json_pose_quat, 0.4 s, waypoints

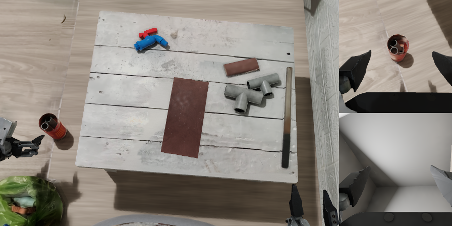R 238 -245 522, 92 27 29, 19 33 -93, 85. L 365 410 207, 60 -19 -78, -30 -95 -1, 87. Camera 129 -3 1239, 30 3 -95, 11 -99 0
{"right": {"position": [0.238, -0.245, 0.522], "rotation": [0.699, -0.428, 0.417, -0.392], "gripper": 0.085}, "left": {"position": [0.365, 0.410, 0.207], "rotation": [0.048, 0.932, -0.146, 0.327], "gripper": 0.087}}

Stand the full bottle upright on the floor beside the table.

{"done": true}
